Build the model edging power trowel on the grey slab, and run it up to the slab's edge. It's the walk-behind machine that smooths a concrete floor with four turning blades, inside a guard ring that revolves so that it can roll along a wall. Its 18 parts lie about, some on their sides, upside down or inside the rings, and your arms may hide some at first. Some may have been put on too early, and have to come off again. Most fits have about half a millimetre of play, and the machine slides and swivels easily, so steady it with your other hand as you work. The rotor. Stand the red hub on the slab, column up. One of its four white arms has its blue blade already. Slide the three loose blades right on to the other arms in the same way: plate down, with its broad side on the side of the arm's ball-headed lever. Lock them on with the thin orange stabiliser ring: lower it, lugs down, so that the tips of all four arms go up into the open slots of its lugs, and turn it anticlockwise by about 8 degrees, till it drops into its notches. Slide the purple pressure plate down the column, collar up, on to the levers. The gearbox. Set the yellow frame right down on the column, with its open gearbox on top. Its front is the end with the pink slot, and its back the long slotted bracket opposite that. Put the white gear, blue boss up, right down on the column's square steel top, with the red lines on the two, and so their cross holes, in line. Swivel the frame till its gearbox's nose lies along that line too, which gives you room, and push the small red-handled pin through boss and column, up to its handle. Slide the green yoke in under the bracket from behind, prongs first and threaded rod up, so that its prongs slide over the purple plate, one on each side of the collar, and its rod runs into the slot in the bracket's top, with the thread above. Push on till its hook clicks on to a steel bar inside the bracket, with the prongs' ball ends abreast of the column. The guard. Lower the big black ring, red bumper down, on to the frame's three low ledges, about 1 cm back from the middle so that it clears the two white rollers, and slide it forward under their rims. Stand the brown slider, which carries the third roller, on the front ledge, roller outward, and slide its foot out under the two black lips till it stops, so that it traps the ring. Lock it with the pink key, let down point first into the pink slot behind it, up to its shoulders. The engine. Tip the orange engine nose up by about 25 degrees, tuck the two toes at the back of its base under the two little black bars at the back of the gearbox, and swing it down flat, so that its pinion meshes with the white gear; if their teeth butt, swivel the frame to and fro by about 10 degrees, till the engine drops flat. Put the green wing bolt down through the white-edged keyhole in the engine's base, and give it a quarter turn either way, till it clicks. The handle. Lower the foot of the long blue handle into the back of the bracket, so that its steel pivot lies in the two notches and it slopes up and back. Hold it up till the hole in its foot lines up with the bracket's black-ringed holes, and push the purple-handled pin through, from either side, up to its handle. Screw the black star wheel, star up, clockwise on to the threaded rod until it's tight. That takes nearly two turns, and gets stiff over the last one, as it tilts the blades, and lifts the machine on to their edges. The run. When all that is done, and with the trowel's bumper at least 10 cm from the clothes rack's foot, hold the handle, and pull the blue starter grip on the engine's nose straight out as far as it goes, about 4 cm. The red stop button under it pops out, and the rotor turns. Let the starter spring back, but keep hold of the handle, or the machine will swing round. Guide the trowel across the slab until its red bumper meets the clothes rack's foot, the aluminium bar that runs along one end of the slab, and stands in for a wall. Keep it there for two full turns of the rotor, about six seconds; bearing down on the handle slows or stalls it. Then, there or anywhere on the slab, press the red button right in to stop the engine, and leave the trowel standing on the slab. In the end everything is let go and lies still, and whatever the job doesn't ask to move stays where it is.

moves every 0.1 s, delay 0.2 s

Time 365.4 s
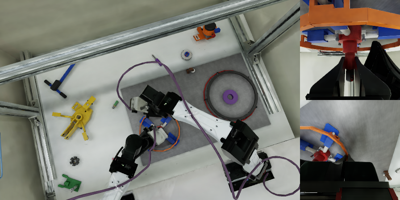C579 R510732282474596501507501600004 L512721262571543555439500579018

R498502497
R498502497
R498501497
R498500498
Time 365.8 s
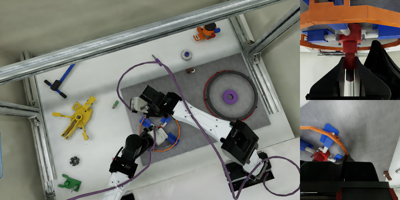C579 R510733282473596501507501600004 L512721262571543555439500579018

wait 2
R498500499501498500496
R497500499501496500496
R495500499501494500496
R493500499500492500496
R491500499500490500496
R490500499500488500496
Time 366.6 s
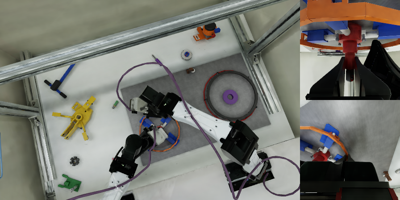C579 R509733282473596501505500600004 L512721262571543555439500579018

R490501498500488500496
R491502498499488500496
R492503498499490500496
R493504498499492500496
